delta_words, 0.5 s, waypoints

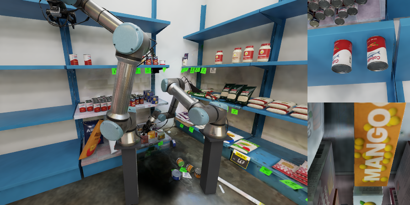R -129 709 1297, -57 77 -27, 43 0 -90, 42. L -545 -257 908, -25 53 81, -96 0 -29, 66. Camera 794, 0 26 97, 100 1 0

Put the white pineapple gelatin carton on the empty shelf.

R left 3 down 12 near 1 tipright 1 close 20 L right 0 open 1
